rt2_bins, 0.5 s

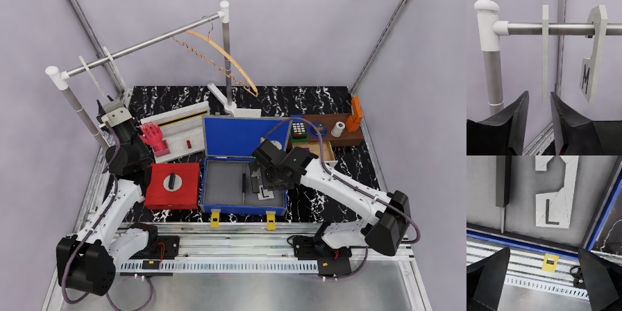R 167 -104 147, 31 13 -94, 17 -98 -8, 81. L 311 371 412, 71 51 49, 59 -81 0, 24. Camera -171 12 947, 50 0 -86, 0 -100 0

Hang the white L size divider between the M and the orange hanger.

0 126 130 116 123 131 129 9 128 128 128 128 128 127 181
